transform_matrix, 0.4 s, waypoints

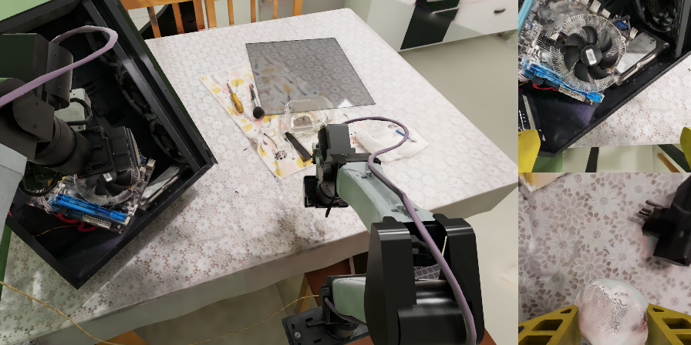R 247 -270 76, 39 -11 -91, -27 -96 0, 37. L 276 145 315, 49 -2 -87, 0 -100 2, 94. Camera -124 -5 719, 59 -18 -78, -30 -95 -1
right matrix: 0.880 -0.272 0.389 0.247 -0.248 -0.962 -0.114 -0.270 0.405 0.004 -0.914 0.076; gripper: 0.037
left matrix: 0.871 -0.005 0.491 0.276 0.007 -1.000 -0.022 0.145 0.491 0.022 -0.871 0.315; gripper: 0.094

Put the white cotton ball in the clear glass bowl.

right matrix: 0.855 -0.290 0.431 0.391 -0.258 -0.957 -0.132 -0.307 0.451 0.001 -0.893 0.122; gripper: 0.036
left matrix: 0.871 -0.004 0.491 0.276 0.007 -1.000 -0.021 0.145 0.491 0.022 -0.871 0.315
